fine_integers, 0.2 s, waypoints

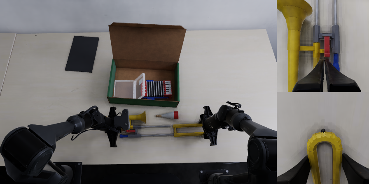R 221 -269 14, -2 15 -99, -100 -10 0, 55. L 197 86 36, 5 -43 -90, -99 -11 0, 2. Camera 9 -2 911, 39 3 -92, 5 -100 -1
22061,-26921,1377,-22483,20414,1723,5499,19699,8628,3638,20933,-18750,4730,250

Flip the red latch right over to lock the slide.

21875,-25788,1476,-22321,20566,1777,1442,19431,8655,3079,20746,-18955,4506,172
